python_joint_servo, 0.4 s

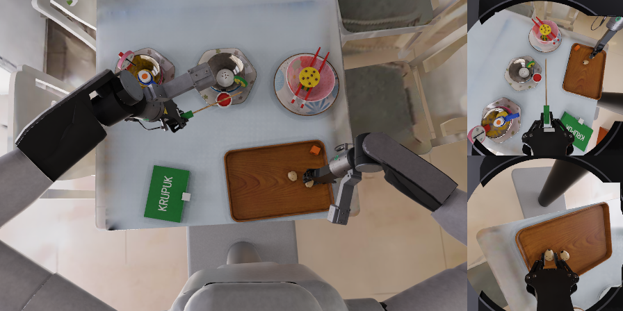R joints 44 69 -73 -110 -24 -38 60, 267 -204 31, -12 30 -95, 24 93 26, 24. L joints -107 50 116 -102 -64 51 -36, 435 142 191, 11 -29 -95, -94 -34 0, 15. Camera 201 25 1012, 15 -1 -99, -6 -100 0
right.servo_j([0.760, 1.210, -1.267, -1.924, -0.420, -0.667, 1.039])
right.gripper.move(0.024)
left.servo_j([-1.873, 0.880, 2.019, -1.779, -1.122, 0.886, -0.627])
left.gripper.move(0.015)

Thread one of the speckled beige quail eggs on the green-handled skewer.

right.servo_j([0.839, 1.217, -1.189, -1.982, -0.269, -0.489, 1.071])
right.gripper.move(0.000)
left.gripper.move(0.000)
